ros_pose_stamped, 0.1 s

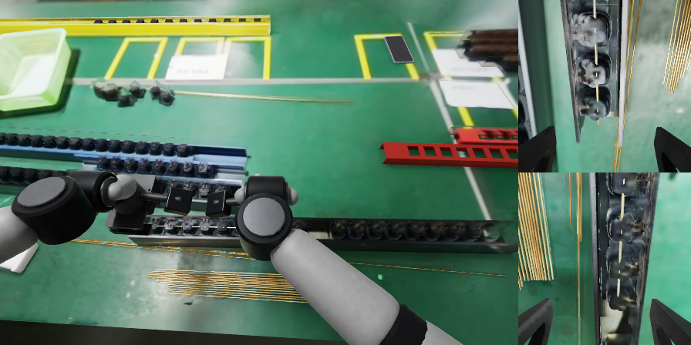R 493 -110 149, 0 0 -100, 100 1 0, 62. L 495 135 158, 3 0 -100, -100 1 -3, 62. Camera 307 -123 662, 51 7 -86, 5 -100 -5
right_pose: {position: {x: 0.4926, y: -0.1097, z: 0.1488}, orientation: {x: 0.704, y: 0.710, z: 0.000, w: 0.002}}
right_gripper: {position: 0.0625}
left_pose: {position: {x: 0.4953, y: 0.1350, z: 0.1579}, orientation: {x: -0.704, y: 0.710, z: -0.010, w: 0.012}}
left_gripper: {position: 0.0615}

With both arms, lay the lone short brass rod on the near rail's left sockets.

right_pose: {position: {x: 0.4950, y: -0.1131, z: 0.1508}, orientation: {x: 0.708, y: 0.706, z: 0.001, w: 0.007}}
right_gripper: {position: 0.0632}
left_pose: {position: {x: 0.4919, y: 0.1360, z: 0.1550}, orientation: {x: -0.707, y: 0.707, z: -0.004, w: 0.004}}
left_gripper: {position: 0.0627}
